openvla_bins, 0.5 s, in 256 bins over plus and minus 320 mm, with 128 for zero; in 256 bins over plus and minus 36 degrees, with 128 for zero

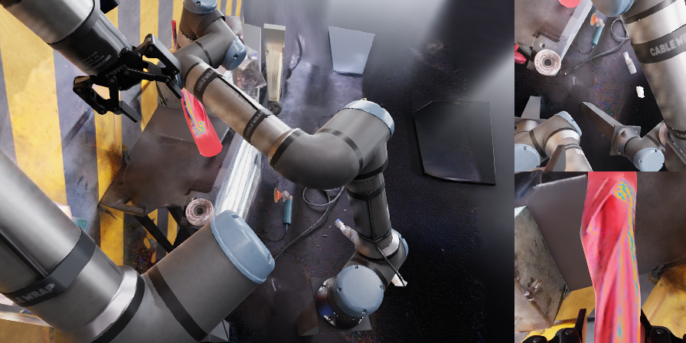R -254 -314 906, -40 30 87, -50 72 -48, 45. L -172 -112 469, 34 42 84, 90 -41 -16, 87. Camera 1850, -2 -57 -82

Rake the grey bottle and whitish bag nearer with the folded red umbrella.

188 128 131 113 166 148 18 128 128 128 128 128 128 253
